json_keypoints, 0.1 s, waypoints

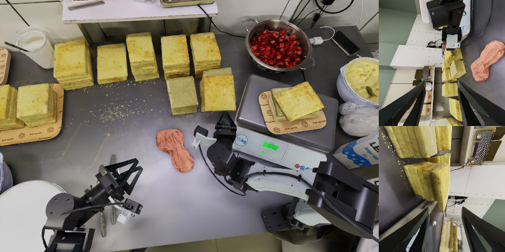R 369 -207 138, 91 -39 -17, 16 -5 99, 61. L 282 107 222, 41 -91 -9, -14 4 -99, 60. Camera 142 4 798, 34 -13 -93, -31 -95 1
{"right": {"points": [260.2, -159.8, 158.1, 362.6, -204.3, 98.4, 375.3, -208.7, 177.9]}, "left": {"points": [232.2, 215.8, 232.5, 276.1, 108.4, 182.1, 287.3, 105.6, 260.9]}}

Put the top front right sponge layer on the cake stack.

{"right": {"points": [303.5, -156.9, 153.2, 405.2, -202.4, 92.7, 418.0, -207.3, 173.5]}, "left": {"points": [231.9, 215.6, 232.7, 275.6, 108.2, 182.1, 287.1, 105.3, 260.8]}}
